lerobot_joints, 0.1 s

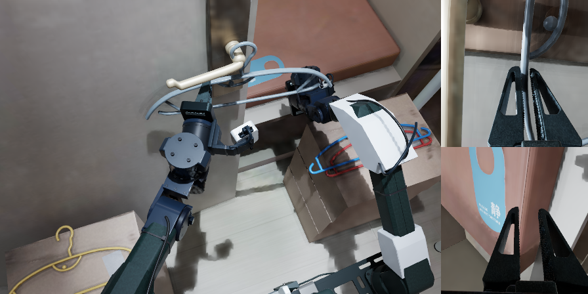R joints 0 144 -92 -7 -5 91, 591 -348 144, 71 -9 -70, -70 1 -71, 17. L joints -44 118 -101 -19 13 83, 452 -39 534, 86 -52 2, -5 -12 -99, 7. Camera 78 87 1119, 39 -16 -91, -38 -93 0
{"right_j1.pos": 0.3, "right_j2.pos": 144.4, "right_j3.pos": -92.2, "right_j4.pos": -7.4, "right_j5.pos": -5.4, "right_j6.pos": 90.8, "right_grip.pos": 17, "left_j1.pos": -43.8, "left_j2.pos": 118.0, "left_j3.pos": -101.4, "left_j4.pos": -19.1, "left_j5.pos": 12.9, "left_j6.pos": 83.5, "left_grip.pos": 7}

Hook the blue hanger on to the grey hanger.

{"right_j1.pos": -1.3, "right_j2.pos": 140.8, "right_j3.pos": -91.7, "right_j4.pos": 2.5, "right_j5.pos": -4.3, "right_j6.pos": 88.0, "right_grip.pos": 17, "left_j1.pos": -43.2, "left_j2.pos": 117.2, "left_j3.pos": -96.6, "left_j4.pos": -23.2, "left_j5.pos": 12.3, "left_j6.pos": 83.2, "left_grip.pos": 0}
